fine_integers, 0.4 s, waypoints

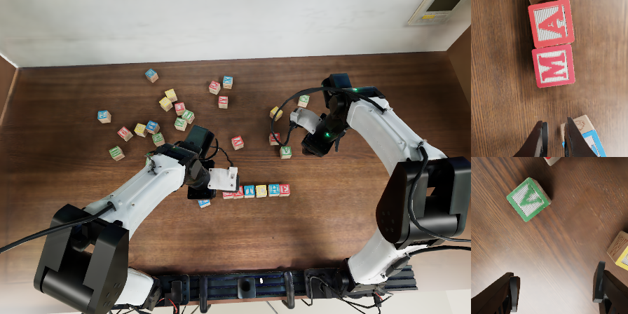R 369 -203 90, 3 18 -98, 81 -58 -8, 57. L 257 86 61, -1 -27 -96, -100 5 0, 15. Camera 70 25 794, 36 -1 -93, -4 -100 0
36918,-20310,8978,-26678,-13541,-1632,5701,25747,8592,6082,20253,-21185,2742,1463

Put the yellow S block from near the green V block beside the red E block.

43831,-25171,7638,-30297,-8171,-523,5842,25735,8587,6092,20249,-21178,2736,1448
